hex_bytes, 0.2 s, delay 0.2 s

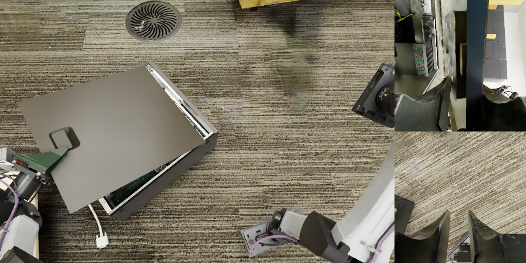R 364 481 265, 27 74 61, 89 5 -45, 25. L -361 654 216, 40 8 91, 5 -100 7, 29. Camera 966, 0 92 39, 100 0 0

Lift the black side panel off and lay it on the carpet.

80480F7F77F18067FEBAA800800800800800800FFF
